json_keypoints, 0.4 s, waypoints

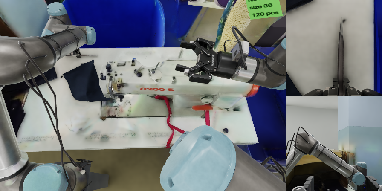R 349 -121 432, 25 97 1, 97 -25 0, 88. L 688 365 14, -1 0 -100, 100 1 -1, 11. Camera 9 -4 851, 43 -2 -90, -1 -100 2
{"right": {"points": [318.3, -237.1, 430.6, 296.9, -107.4, 431.9, 400.9, -134.8, 431.8]}, "left": {"points": [688.6, 365.0, 133.7, 703.6, 364.8, 13.6, 672.1, 364.6, 13.8]}}

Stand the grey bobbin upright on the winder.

{"right": {"points": [318.1, -236.9, 430.7, 296.7, -107.1, 431.9, 400.6, -134.5, 431.8]}, "left": {"points": [689.0, 363.9, 141.0, 715.6, 363.8, 20.9, 661.2, 363.4, 21.1]}}
